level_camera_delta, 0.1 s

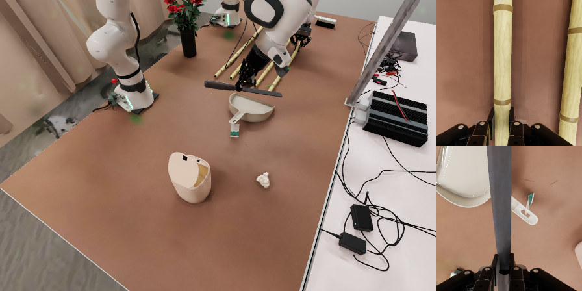R 66 530 690, -44 89 4, 9 9 -99, 17. L 500 753 1360, 0 100 0, -89 0 46, 21. Camera 770, -2 79 61, 100 3 0

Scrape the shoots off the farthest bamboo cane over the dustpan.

R500500500500500500484 L489445497501499502480
